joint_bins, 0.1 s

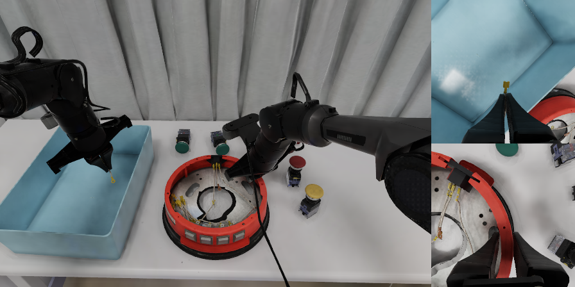R joints 24 124 -89 -1 41 -5, 451 -100 62, 32 12 -94, 47 -88 5, 17. L joints -11 114 -92 -2 64 -54, 421 210 126, 16 -5 -99, 67 -73 15, 1. Camera -2 -16 552, 75 0 -66, -1 -100 -1

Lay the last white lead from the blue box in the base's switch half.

128 128 128 128 128 128 32 127 129 128 128 130 127 0
